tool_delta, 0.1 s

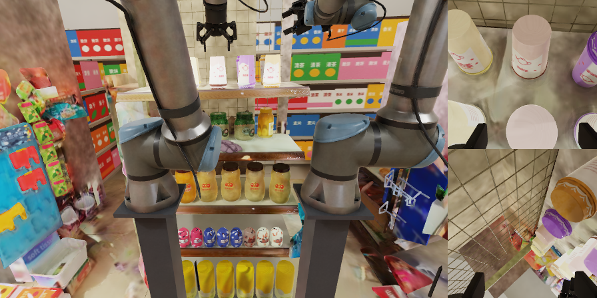R 246 -129 1062, -85 32 42, -4 75 -66, 87. L -26 -36 985, -3 86 51, 100 0 6, 88. Camera 112, -1 36 93, 100 3 0

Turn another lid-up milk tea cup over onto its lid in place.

R543486456504508500501 L500500500
